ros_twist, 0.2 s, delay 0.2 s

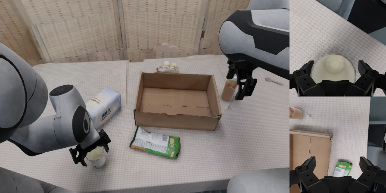R 335 -254 319, 1 1 -100, -100 3 -1, 85. L 256 233 63, -18 -12 -98, -55 83 0, 85. Camera -112 44 825, 65 -2 -76, -7 -100 -3

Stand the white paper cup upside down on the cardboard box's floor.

right_twist: {linear: {x: 0.000, y: 0.000, z: 0.000}, angular: {x: 0.00, y: 0.00, z: 0.00}}
right_gripper: {position: 0.085}
left_twist: {linear: {x: 0.003, y: 0.003, z: 0.001}, angular: {x: 0.00, y: 0.00, z: 0.00}}
left_gripper: {position: 0.085}
